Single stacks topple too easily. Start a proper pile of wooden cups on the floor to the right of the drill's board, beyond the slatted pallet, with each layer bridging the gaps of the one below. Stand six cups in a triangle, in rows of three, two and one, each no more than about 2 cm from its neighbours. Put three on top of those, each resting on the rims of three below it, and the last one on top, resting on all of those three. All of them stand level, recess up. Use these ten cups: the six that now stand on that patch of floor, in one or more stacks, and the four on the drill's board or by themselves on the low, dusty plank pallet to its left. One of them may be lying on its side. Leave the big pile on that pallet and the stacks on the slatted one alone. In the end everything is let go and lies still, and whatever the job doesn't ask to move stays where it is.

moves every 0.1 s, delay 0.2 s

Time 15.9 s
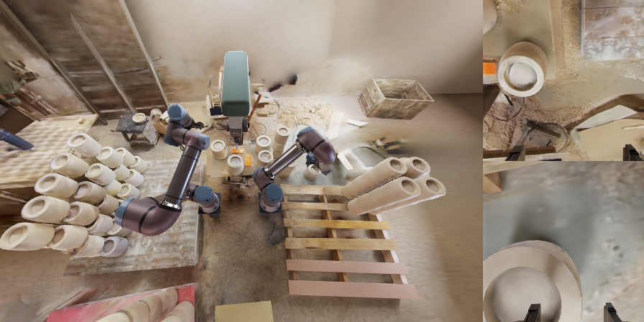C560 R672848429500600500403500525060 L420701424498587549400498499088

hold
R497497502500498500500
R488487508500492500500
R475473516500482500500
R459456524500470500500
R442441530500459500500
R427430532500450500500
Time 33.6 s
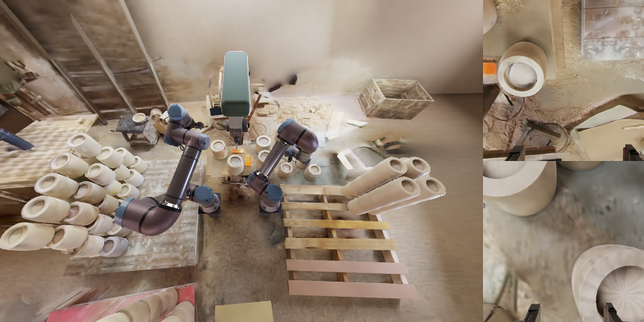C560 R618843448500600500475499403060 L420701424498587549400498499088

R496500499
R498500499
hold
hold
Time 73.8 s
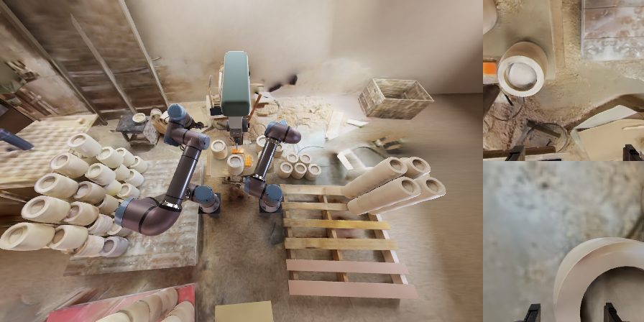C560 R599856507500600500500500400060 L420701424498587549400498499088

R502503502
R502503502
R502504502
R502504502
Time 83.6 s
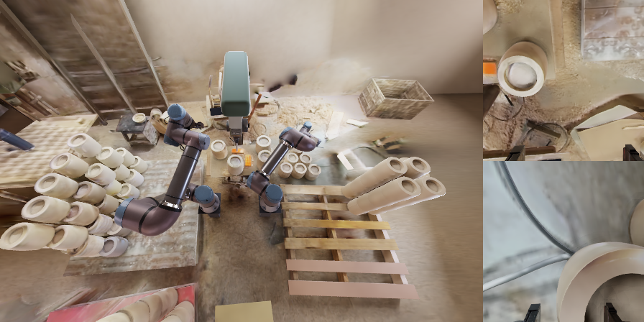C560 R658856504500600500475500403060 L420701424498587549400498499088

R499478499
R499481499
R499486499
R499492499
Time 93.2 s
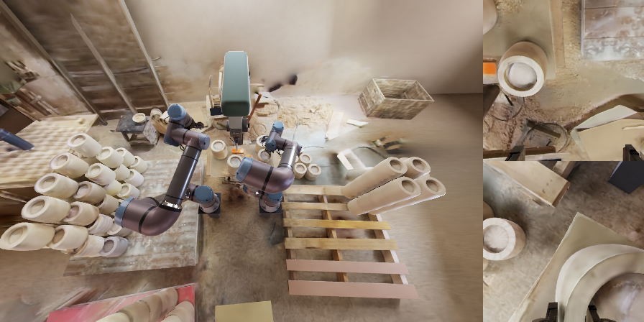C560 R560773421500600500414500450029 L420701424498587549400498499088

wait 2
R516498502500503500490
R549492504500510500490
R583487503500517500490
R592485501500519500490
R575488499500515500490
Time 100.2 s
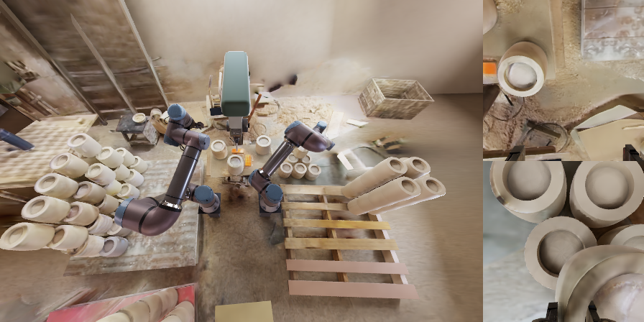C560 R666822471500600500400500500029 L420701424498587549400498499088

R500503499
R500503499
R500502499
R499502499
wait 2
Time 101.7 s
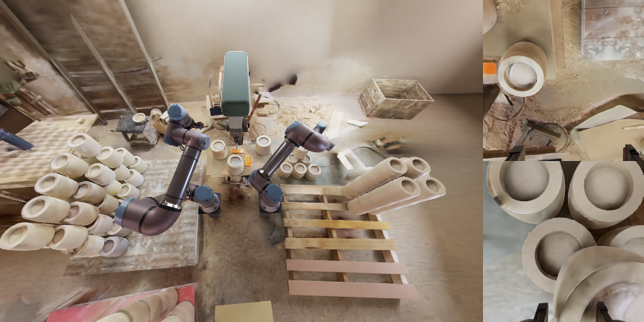C560 R666823471499600500400499500054 L420701424498587549400498499088

R501476501
R501473501
R501477501
R501482501
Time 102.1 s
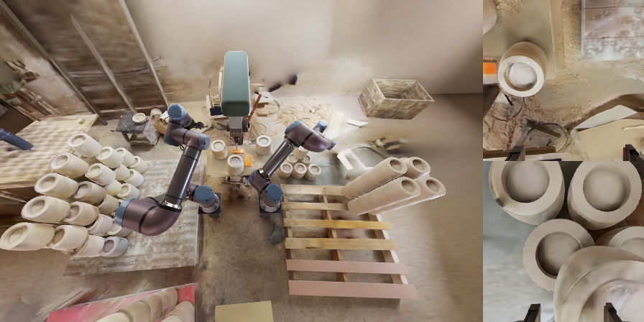C560 R666820471499600499400499500060 L420701424498587549400498499088

R501488501
R501492501
R501495501
R501496501
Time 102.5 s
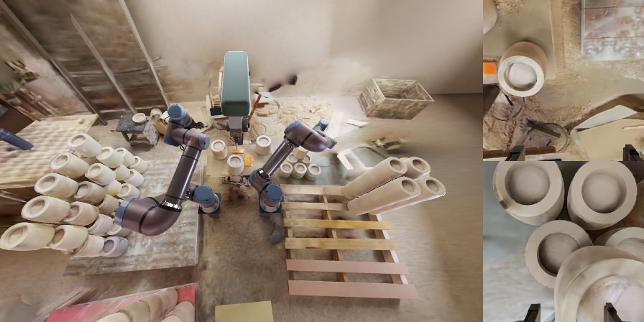C560 R666816471499600499400499500060 L420701424498587549400498499088

R500498500
hold
hold
hold
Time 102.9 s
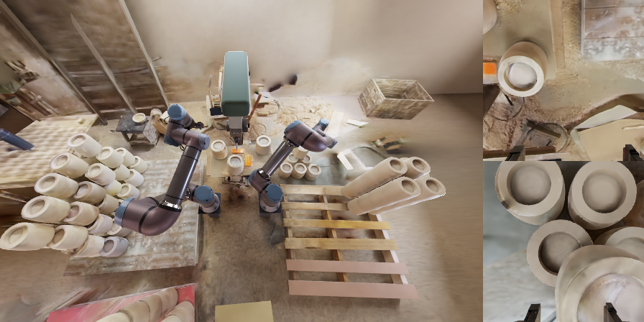C560 R666815471499600500400499500060 L420701424498587549400498499088

R499502500
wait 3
R488494504500498500500
R454476515500494500500
R405449526500487500500
R411450525500488500500
R366430526500482500500
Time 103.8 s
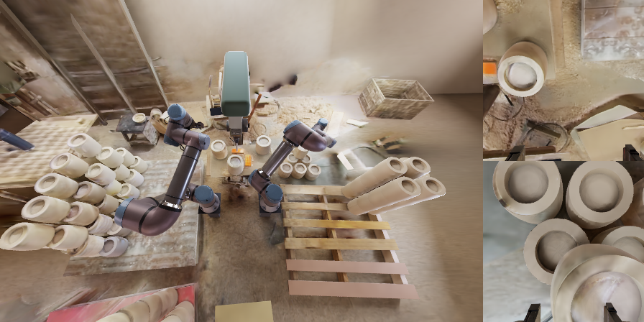C560 R663813472499600500400499498060 L420701424498587549400498499088

R393446517500486500500
R351429510500480500500
R383445504500484500500
R345432492500479500500
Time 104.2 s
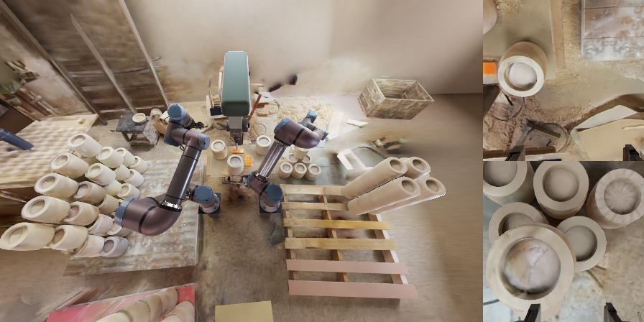C560 R636799479500600500401499485060 L420701424498587549400498499088

R380448490500484500500
R352440474500480500500
R388456476500485500500
R373452462500482500500
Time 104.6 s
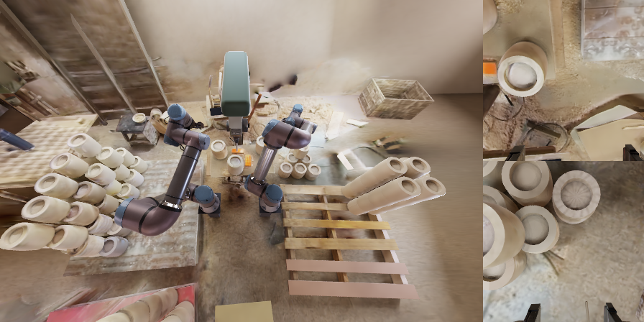C560 R603784479500600500404499470060 L420701424498587549400498499088

R406465468500487500500
R403466461500486500500
R421472464500488500500
R442480472500491500500
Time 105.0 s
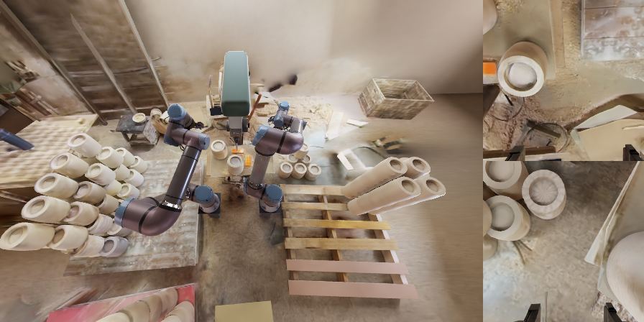C560 R575774472500600499409500458060 L420701424498587549400498499088

R463487481500494500500
R480493489500497500500
R490496494
R496498497
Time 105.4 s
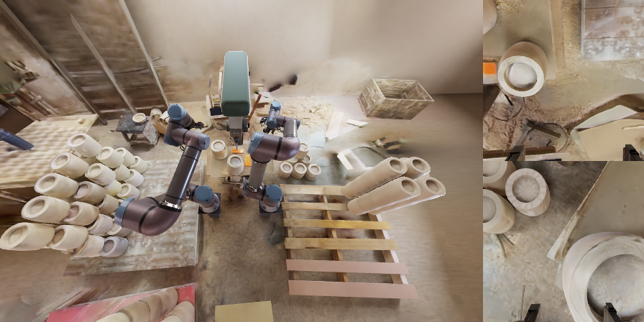C560 R559768465500600499413500450060 L420701424498587549400498499088

hold
R503500501
R504501502
R504501502
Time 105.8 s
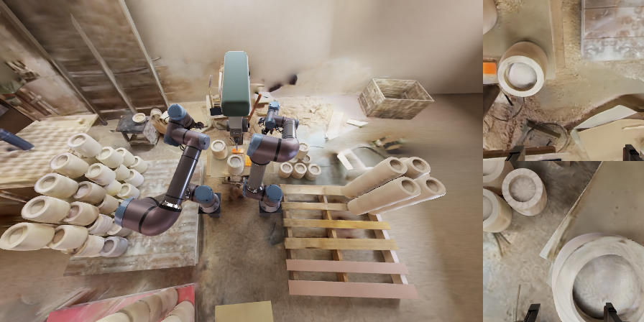C560 R557767464500600499414500449060 L420701424498587549400498499088

R504501502
R503501502
R501501502
hold
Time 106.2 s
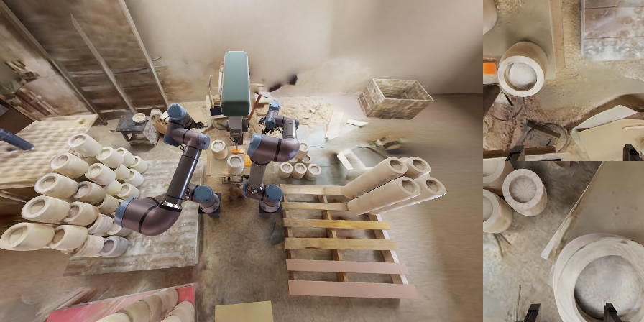C560 R557767464500600499414500450060 L420701424498587549400498499088

hold
hold
hold
hold
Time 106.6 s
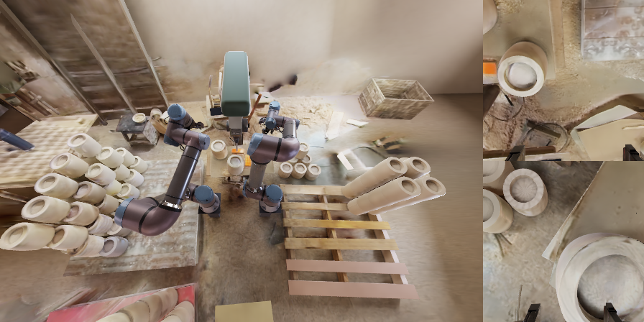C560 R558768464500600499413500450060 L420701424498587549400498499088

R500504498
R502508498
R503512497
R503514496
R504515496
R503514496
R503513496
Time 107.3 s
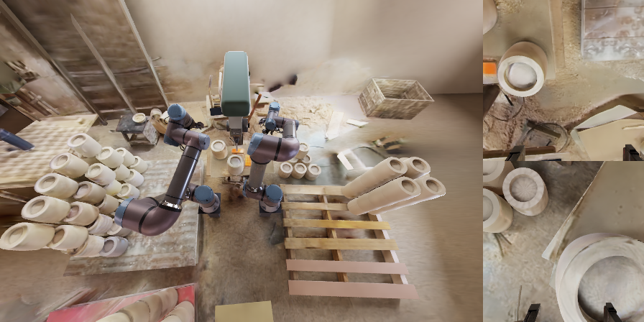C560 R558770464500600500414500450060 L420701424498587549400498499088

R503512497
R503511497
R503510497
R503509497
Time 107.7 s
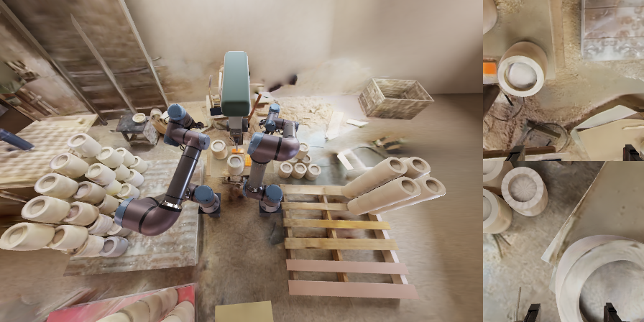C560 R559773463500600500414500450060 L420701424498587549400498499088

R503508497
R502507497
R502507498
R502506498
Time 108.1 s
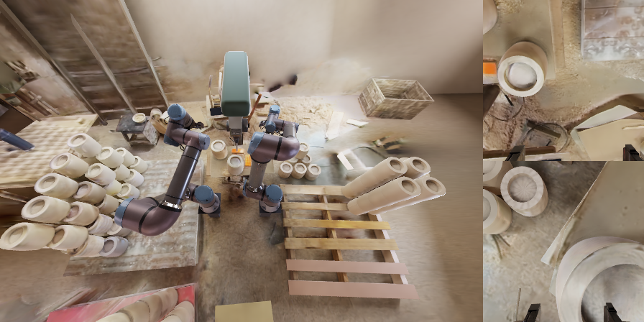C560 R559774463500600500414500450060 L420701424498587549400498499088

R502506498
R502505498
R502505498
R502505498
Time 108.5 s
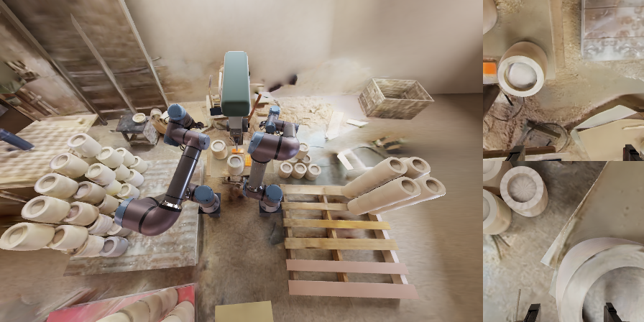C560 R559776463500600500414500450060 L420701424498587549400498499088

R502505498
R501505498
R501505498
R501505498
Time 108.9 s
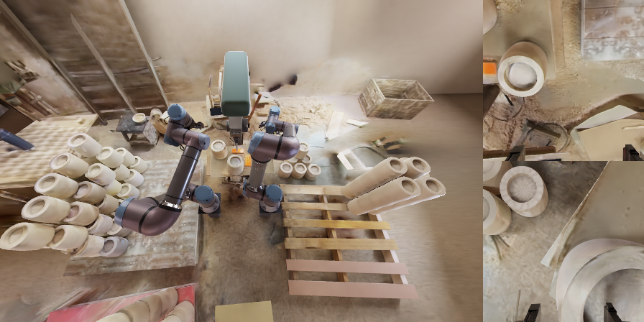C560 R560777462500600500414500450060 L420701424498587549400498499088

R502505498
R502505498
R502504498
R501503498
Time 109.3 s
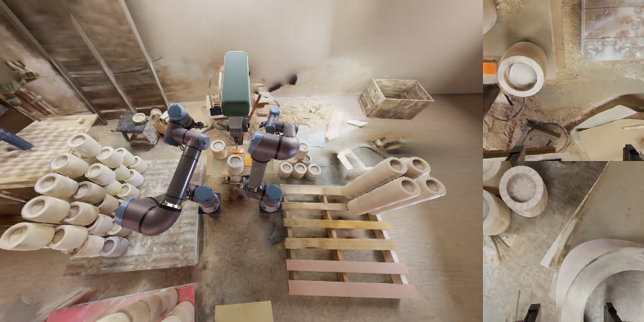C560 R560778462500600500414500450060 L420701424498587549400498499088

R501502499
R501502499
hold
hold
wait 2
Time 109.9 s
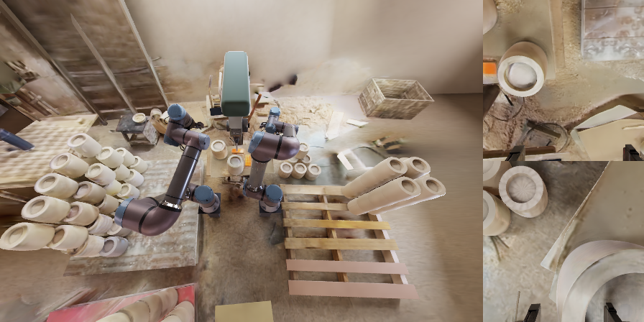C560 R560778462500600500414500450060 L420701424498587549400498499088

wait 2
R499499500500500500460
R500499500500500500460
R499499500500500500460
hold
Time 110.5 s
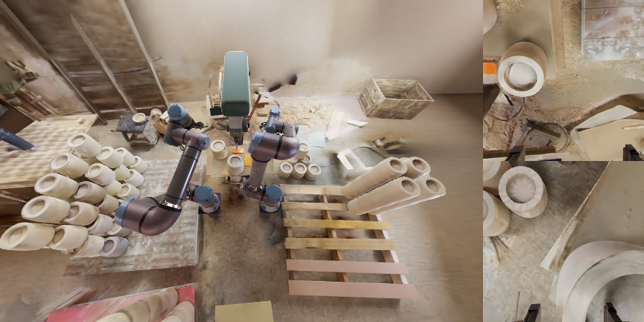C560 R560779462500600499414499450060 L420701424498587549400498499088

R500499500500500500460
R500499500500500500465
R500493500500500500473
R500487500501500500473
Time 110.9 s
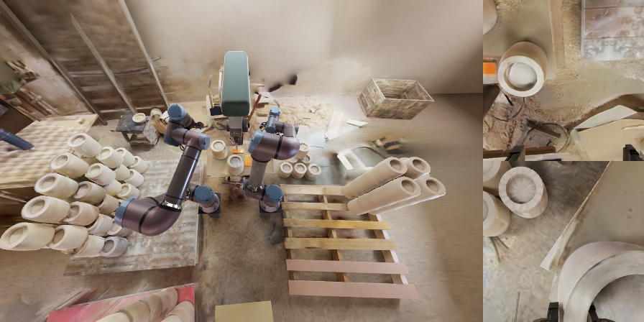C560 R560779462500600499414499450027 L420701424498587549400498499088

R500481501501500500473
R500481502
R500485501
R500490501
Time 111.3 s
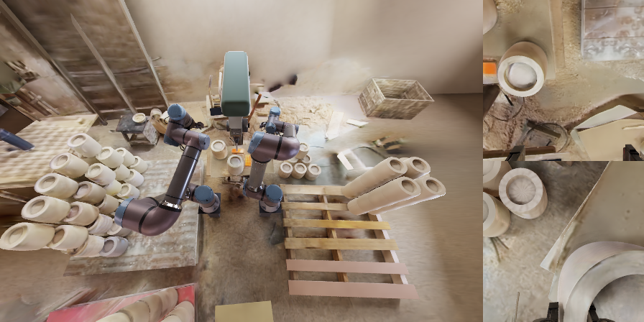C560 R560777461500600499414499450027 L420701424498587549400498499088

R500494501
R500496501
R500497501
R500498501
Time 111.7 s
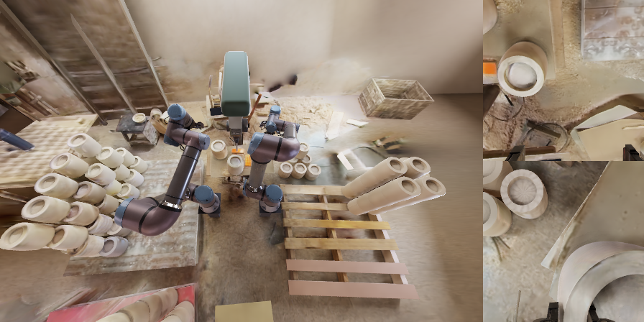C560 R560774461500600499414500450027 L420701424498587549400498499088

hold
hold
hold
hold
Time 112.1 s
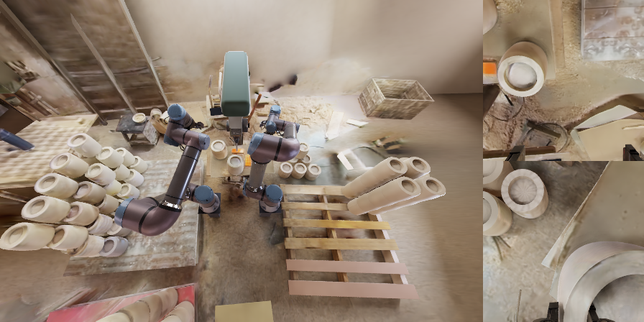C560 R560773462500600500414500450027 L420701424498587549400498499088

R510500500
R536498499
R574495495
R616492486
R602493485
R627491473
R643489457
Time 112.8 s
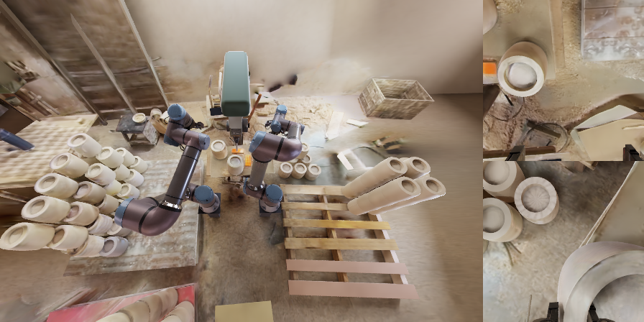C560 R574772461500600500414500450027 L420701424498587549400498499088

R618491462
R629490447
R593493458
R598493448
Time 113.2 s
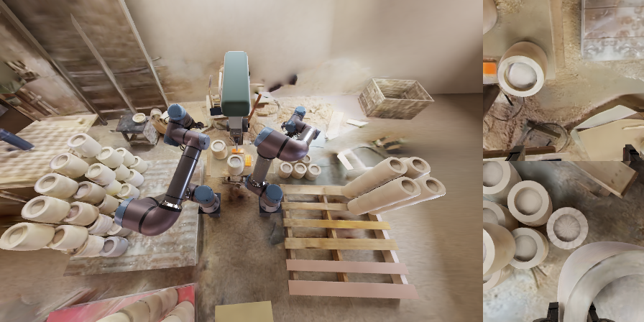C560 R605770454500600500414500450027 L420701424498587549400498499088

R593493444
R580494448
R558496460
R535498474
